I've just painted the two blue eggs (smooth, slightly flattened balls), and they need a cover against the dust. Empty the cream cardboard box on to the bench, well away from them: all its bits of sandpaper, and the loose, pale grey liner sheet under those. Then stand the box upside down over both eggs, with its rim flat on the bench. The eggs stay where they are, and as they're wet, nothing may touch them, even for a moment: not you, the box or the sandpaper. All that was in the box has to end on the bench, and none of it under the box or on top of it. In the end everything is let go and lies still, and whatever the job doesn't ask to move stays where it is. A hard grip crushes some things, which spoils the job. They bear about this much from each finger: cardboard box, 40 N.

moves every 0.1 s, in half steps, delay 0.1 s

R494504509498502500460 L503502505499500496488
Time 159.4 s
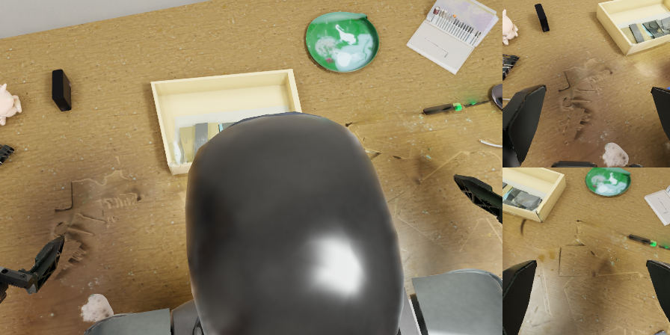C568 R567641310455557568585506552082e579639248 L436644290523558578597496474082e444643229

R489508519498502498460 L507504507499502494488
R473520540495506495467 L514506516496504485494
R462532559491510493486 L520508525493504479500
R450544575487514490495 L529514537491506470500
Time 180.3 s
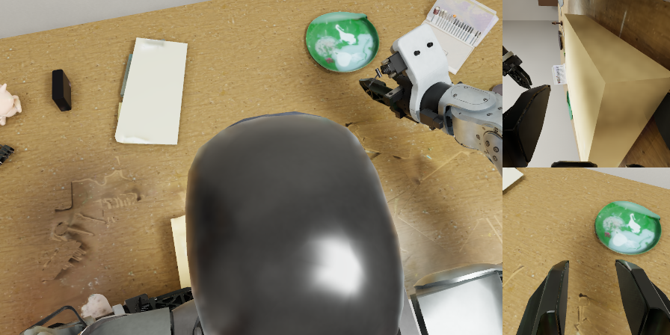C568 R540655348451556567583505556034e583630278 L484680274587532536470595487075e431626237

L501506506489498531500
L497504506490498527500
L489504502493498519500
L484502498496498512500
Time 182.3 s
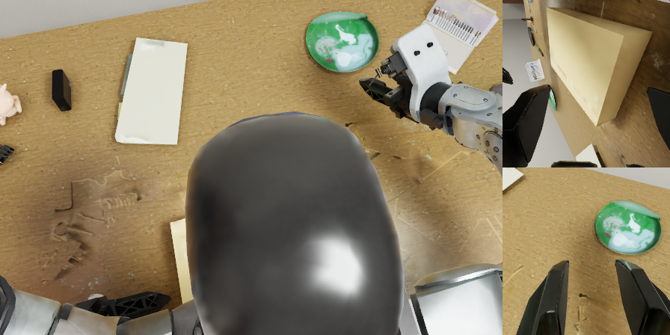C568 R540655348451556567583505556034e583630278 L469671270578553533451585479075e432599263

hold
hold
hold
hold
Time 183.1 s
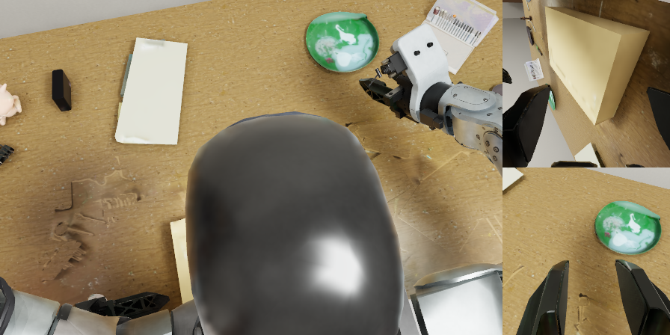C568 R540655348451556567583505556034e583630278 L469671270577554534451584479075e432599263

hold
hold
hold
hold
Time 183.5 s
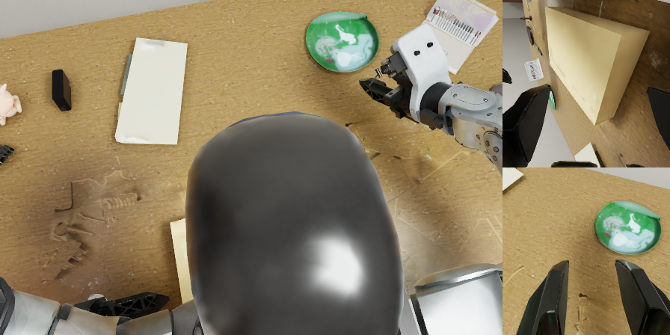C568 R540655348451556567583505556034e583630278 L469671270577554534451584479075e432599263

done
